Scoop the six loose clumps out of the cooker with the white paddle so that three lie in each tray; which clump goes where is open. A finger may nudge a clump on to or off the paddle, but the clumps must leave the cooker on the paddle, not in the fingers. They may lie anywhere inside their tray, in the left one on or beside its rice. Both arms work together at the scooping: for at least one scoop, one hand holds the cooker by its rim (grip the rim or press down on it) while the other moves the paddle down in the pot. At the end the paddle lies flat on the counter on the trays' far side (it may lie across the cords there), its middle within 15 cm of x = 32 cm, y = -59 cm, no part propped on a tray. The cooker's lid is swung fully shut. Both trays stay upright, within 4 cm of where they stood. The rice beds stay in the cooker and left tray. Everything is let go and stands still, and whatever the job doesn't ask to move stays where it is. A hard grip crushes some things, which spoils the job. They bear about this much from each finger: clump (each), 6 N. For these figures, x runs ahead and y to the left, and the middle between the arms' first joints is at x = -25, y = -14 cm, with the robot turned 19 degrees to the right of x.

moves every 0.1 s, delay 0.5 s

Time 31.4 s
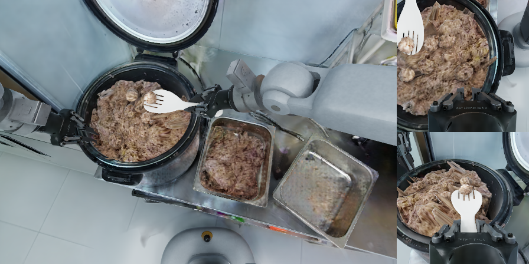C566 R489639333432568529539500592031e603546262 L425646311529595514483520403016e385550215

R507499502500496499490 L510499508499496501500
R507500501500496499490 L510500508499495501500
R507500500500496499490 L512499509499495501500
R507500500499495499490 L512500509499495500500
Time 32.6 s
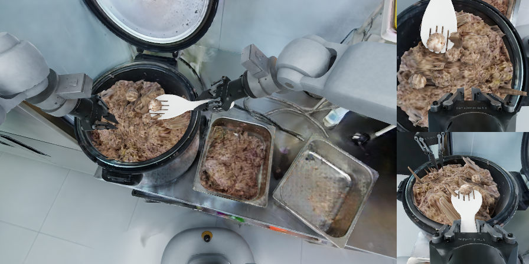C566 R496637332430570512516499599031e604547262 L439646320524596512502512401016e396542231

R503502500500498499490 L506499506499497501500
R503502500500498500490 L505499506
R502502498499498500490 L504499505500498500500
R503504500499498499490 L504500504
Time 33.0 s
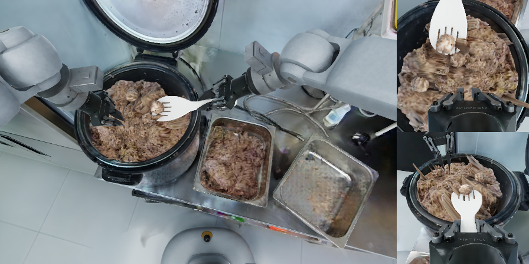C566 R498637332430571509512499599031e604547263 L443646322523597511506510401016e399541234

R503506500 L504501504500498500500
R502507500500498499490 L504501504
R502507498 L504501504500498500500
R502506499500498500490 L504501504
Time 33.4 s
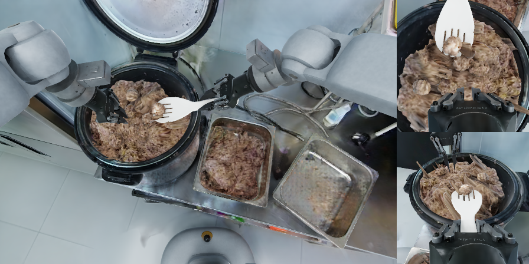C566 R498637332430571507509499600031e603547263 L445646324522597511509509401016e402540237

R502506499499497500490 L503501504500498501500
R503507499 L503501504
R502507500500499499490 L504501504499498500500
R502507499500498499490 L504501503
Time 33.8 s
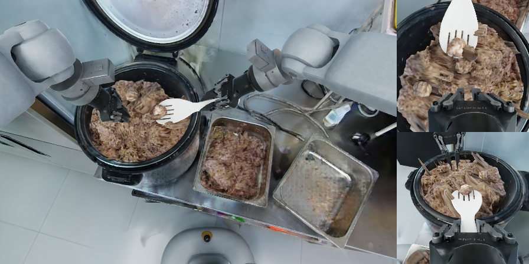C566 R499638332430572505506499600031e603548264 L446646325522597511511508401016e403540238

R502506499 L504501503500498500500
R502506499499498499490 L504501504
R502505499 L503501503e508496504
R501504500 L501500502e507496502
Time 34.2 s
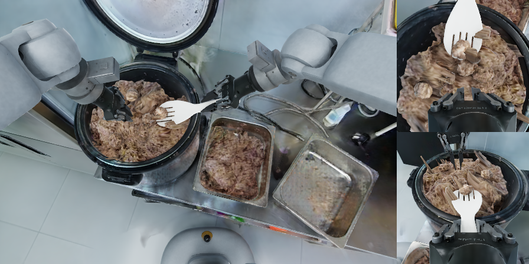C566 R500640332430572503503499600031e603549266 L448647326521597510513507401016e404540240

R501503499 L499499501
R501502499 L499499501
R501502499
R500502499
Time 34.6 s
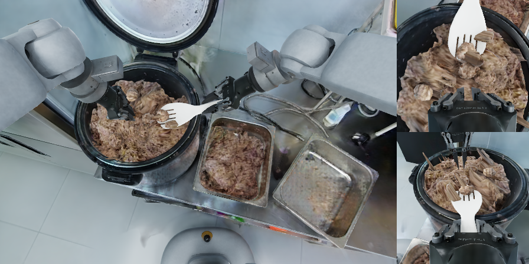C566 R500641331431572501500499600031e602550266 L450648327521597510515507401016e405540242

R500502499
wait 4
R501499499501500502490 L501501500
R502497499501500504490 L501503500500501501500
R503497500500500504490 L501504500
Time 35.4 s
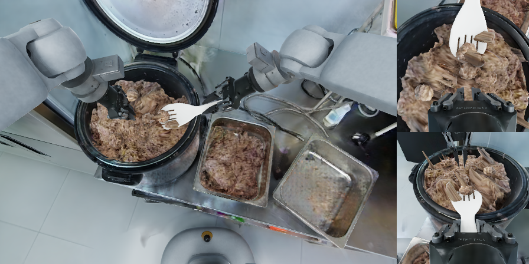C566 R501642331431572500500499600031e602550267 L449648327521597510515507401016e407539242

R503498500500501504490 L501505500500502500500
R503499500500501505490 L501505500
R503500499500501504490 L501504500500502500500
R501501499 L501504499
R498500498 L502505500500502500500
R498499498 L502504500
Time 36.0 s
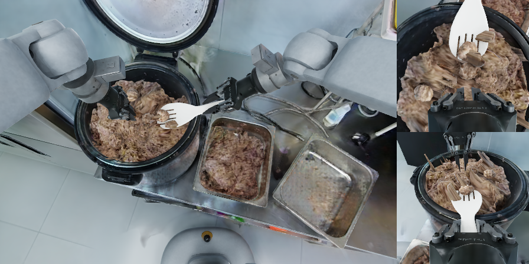C566 R501641331427569501500498600031e605551266 L449649327520597510514508401016e407539242

R498500498 L501504500500502501500
R498501499 L501505500501502501500
L502504500
R499501500 L502504499
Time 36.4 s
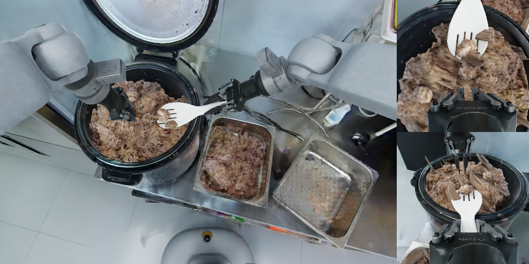C566 R502641331425566502501499600031e607553266 L450650327520597510512508401016e407539243

R499502500 L503505500
R499502500 L503505500
R500502500 L503504499
L504502500
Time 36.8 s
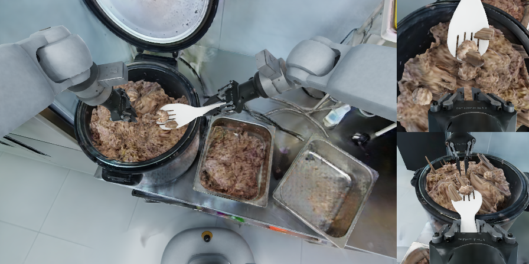C566 R501642330425566502501499600031e607553266 L450652327520597510510509401016e407540244

L505501500
L506501500
L506500500
L505501500
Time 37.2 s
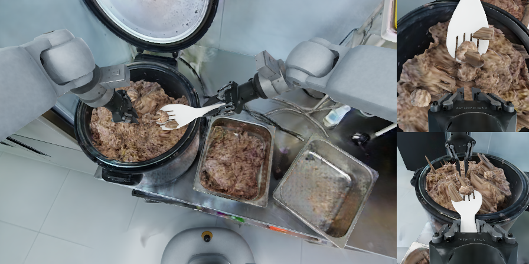C566 R501643330425566502501499600031e607553266 L450653327520597511510509401016e407540244

L505501500
L506501500
L506500500
L505501500
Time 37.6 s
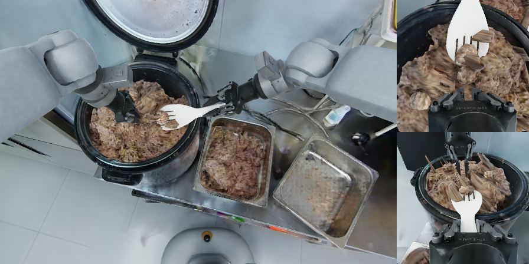C566 R501643330425566502501499600031e607553266 L452653327520597510510509401016e408540245

L505501500
L506501500
L506500500
L505500500
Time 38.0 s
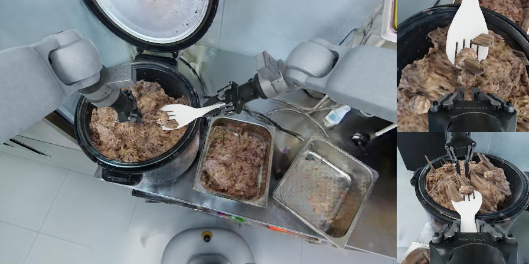C566 R501643330425566502501499600031e607553266 L454653328520597511510509401016e408540245

L505500500
L506500500
L506500500
L506500500
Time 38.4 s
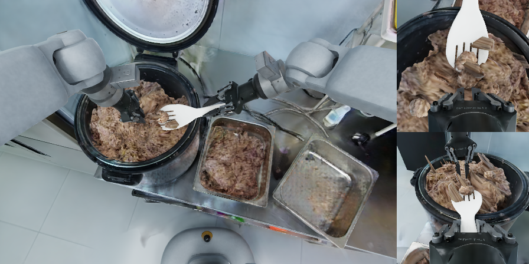C566 R501643330425566502501499600031e607553266 L456653328520597510510509401016e409539246

L506500500
L506500500
L505500500
L505500500
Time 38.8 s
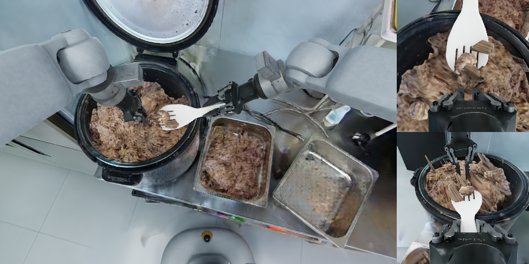C566 R501643330425566502501499600031e607553266 L458653328520597511510509401016e410539247

L506500500
L506500501e508496502
L505500501e509496502
L504500501
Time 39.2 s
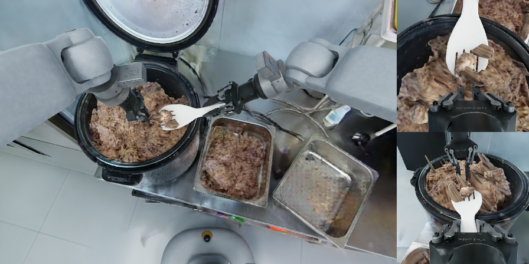C566 R501643330425566502501499600031e607553266 L460653328520597510510509401016e411539247

L504499501
L505498501
L506498501
L506499501
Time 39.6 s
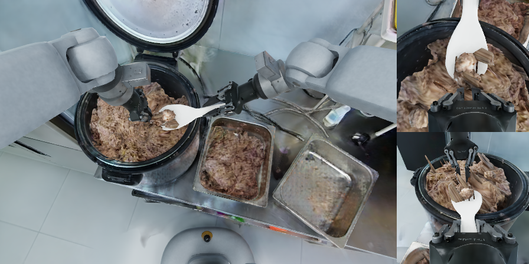C566 R501643330425566502501499600031e607553266 L462653328520598510510508401016e413538248

L505499501
L505500501
L505500501
L504500501e507497501
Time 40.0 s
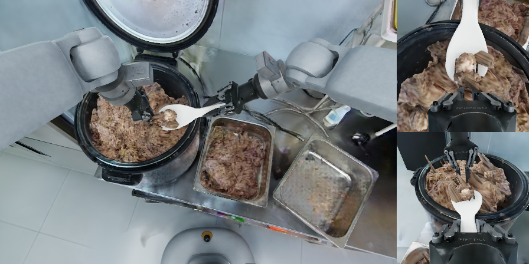C566 R501643330425566502501499600031e607553266 L463652328520597510510508401016e414537248

L502500501e506497501
hold
hold
hold
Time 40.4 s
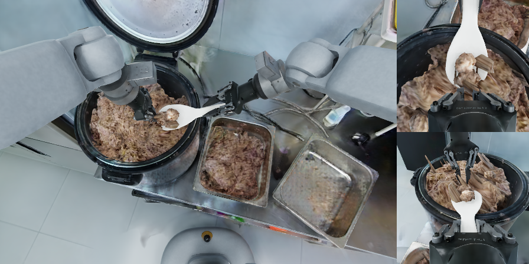C566 R501643330425566502501499600031e607553266 L465652328520597510510508401016e415537249

hold
hold
hold
R501500500500500505490 L500493500
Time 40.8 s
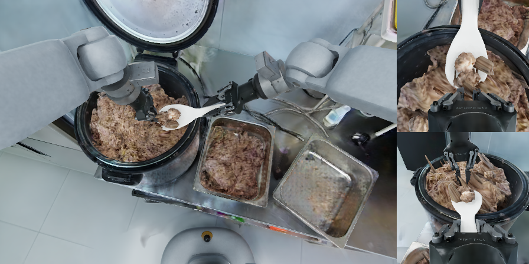C566 R501643330425566502501499600031e608554266 L465652328520597510510508401016e417536249

R503500500500500509490 L500487500
R505502500499500507490 L500489500
R504502499499500507490 L500490500
R503502500500500510490 L501488499
R504503500500500508490 L500489500
R502502500 L496491500
L492490499
L492492500
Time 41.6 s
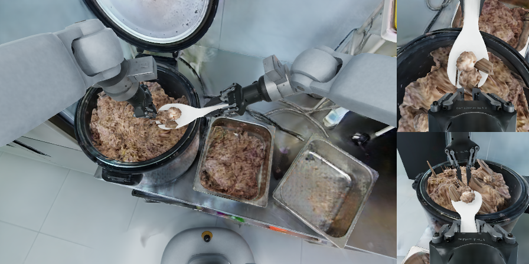C566 R502643330417555501501499600031e612559266 L465647328520597510509509401016e417535247

R498497497500500498490 L492497496
R497495494500500497490 L489501492e497497492
R495494493500500497490 L488502490
R495495492500500497490 L488502490
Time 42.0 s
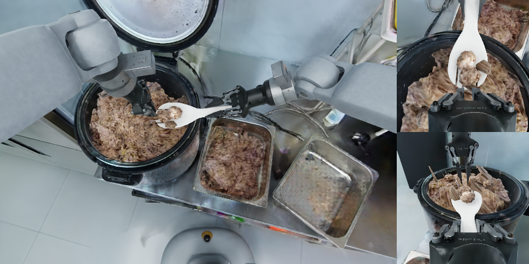C566 R503643330414551501501499600031e615562266 L464644328520597510509509401016e417534245

R496495491500499496490 L488503490
R496495492500499496490 L489503490
R496496493500500497490 L490502491
R496497494 L492502493
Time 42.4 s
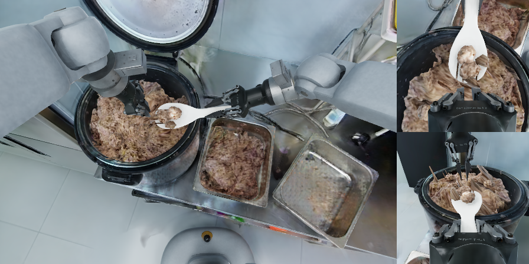C566 R502642328415553501501499600031e614560265 L460643326520597511510509401016e415533242

R497497494500500498490 L492502493
R497498494500500497490 L492502492
R497497495 L493502493
R497498495500499498490 L494502493
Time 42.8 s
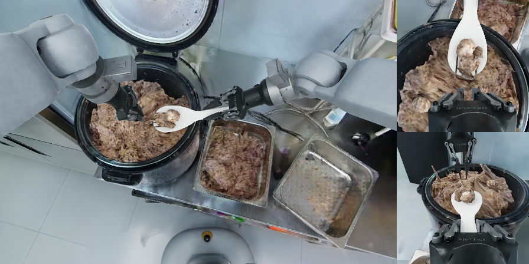C566 R501640326418557501501499600031e613556264 L456643323520597511510509401016e412533239

R497498496 L494502494
R497498496500500498490 L494501494
R498498496 L495501494
R498498496500499498490 L495501495
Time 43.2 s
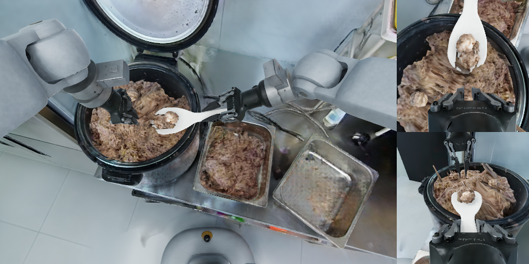C566 R500639323420560501501499600031e613554262 L453643321520597511510509401016e410533236

R498499497 L496502495
R498498498 L497502496
R499499498500500499490 L497503496
R498501497500500498490 L497504496
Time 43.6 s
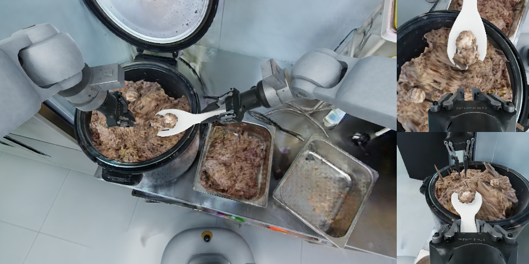C566 R499639322421561501501499600031e612553262 L451644319520597511510509401016e409533234

R497502497 L497504497
R497501497 L497504497
R498501497500500498490 L497504497
R498501496 L497504496
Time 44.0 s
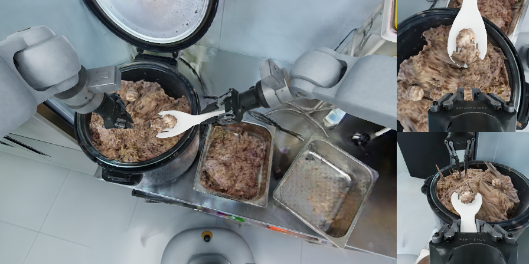C566 R499638321422562501500499600031e611552262 L449644318520597511510509401016e408533233

R497501496 L497504497
R498502496500500498490 L497504497
R499501498 L498503498
L499502498
